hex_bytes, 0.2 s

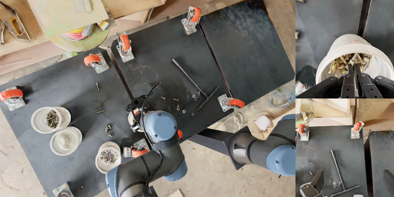R 533 268 168, -24 86 44, 90 3 44, 88. L 130 709 -41, 0 100 0, 81 0 59, 5. Camera 829, 22 97 7, 98 -22 0

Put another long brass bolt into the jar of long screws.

8008008008008008000008038037F68127EE800C6B
